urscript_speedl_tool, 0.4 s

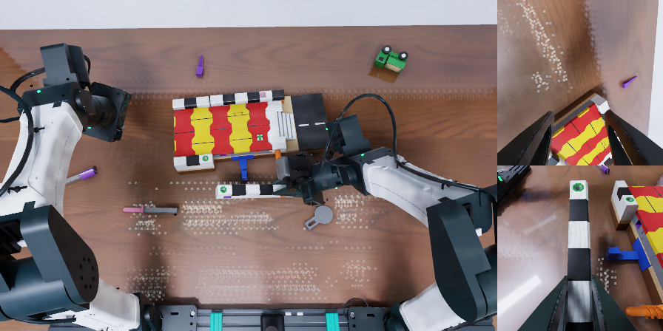R 44 719 219, -86 51 -7, -9 0 100, 22. L -284 652 367, 7 89 45, 29 -45 84, 51. Camera 794, -2 93 35, 100 2 0

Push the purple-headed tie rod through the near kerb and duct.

speedl(in_tool([0.000, 0.000, 0.000, 0.00, 0.00, 0.00]), a=5) # right
rq_move(255) # right
speedl(in_tool([0.067, -0.080, 0.001, 0.47, 0.19, -0.53]), a=5) # left
rq_move(112) # left
